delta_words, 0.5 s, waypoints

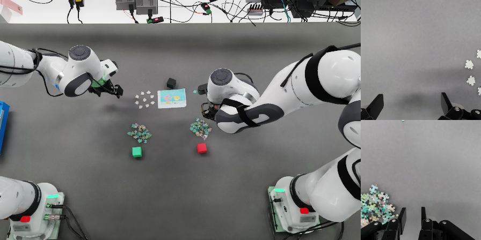R 184 958 433, 12 99 5, 95 -13 28, 27. L -325 962 538, 1 100 8, 100 0 -10, 89. Camera 1024, 2 92 40, 100 -2 0

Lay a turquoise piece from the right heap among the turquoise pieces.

R left 61 down 16 near 27 tipaway 1 ccw 2 tipright 4 open 1 L left 65 up 16 near 14 tipnear 4 cw 1 tipleft 1 close 1
